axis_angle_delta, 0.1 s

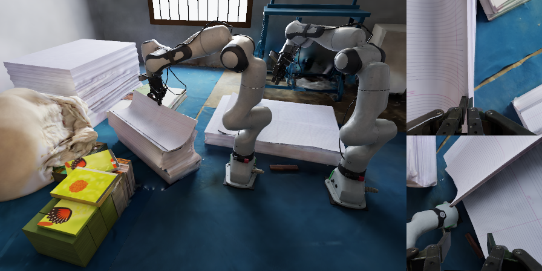R 424 145 390, -46 27 -85, 73 -42 -53, 56. L 110 793 321, 7 -4 -100, 86 -51 8, 6. Camera -1055 219 938, 80 21 -56, 25 -97 -1

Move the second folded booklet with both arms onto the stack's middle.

right position: 0.0 0.0 0.0; rotation: 0.07 -0.91 0.41 0.1; gripper: 5.6
left position: 0.3 0.4 0.9; rotation: -0.24 -0.74 0.62 0.5; gripper: 0.0
